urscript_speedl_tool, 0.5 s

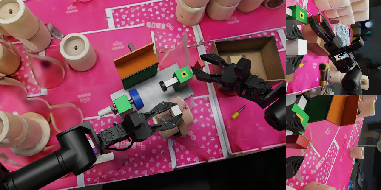R 214 852 343, -69 47 55, 62 0 78, 56. L 110 781 141, 85 31 42, 45 0 -89, 32. Camera 1021, 0 97 25, 100 0 0

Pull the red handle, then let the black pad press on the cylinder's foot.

speedl(in_tool([-0.010, 0.048, -0.020, 0.00, 0.00, 0.00]), a=5) # right
rq_move(126) # right
speedl(in_tool([0.002, 0.000, 0.001, 0.00, 0.01, 0.00]), a=5) # left
rq_move(255) # left
